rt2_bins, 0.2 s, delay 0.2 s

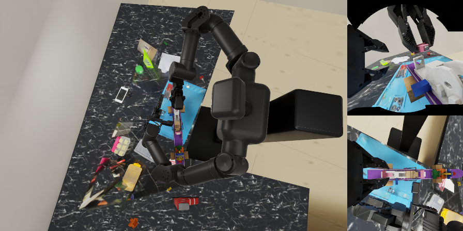R 285 -67 131, -9 28 -96, 96 27 -1, 33. L 405 -116 114, 0 -96 -28, 24 27 -93, 54. Camera 245 211 1259, 4 -19 -98, -98 -21 0

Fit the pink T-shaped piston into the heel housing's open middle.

0 128 128 124 128 128 128 194 128 128 128 128 128 128 128
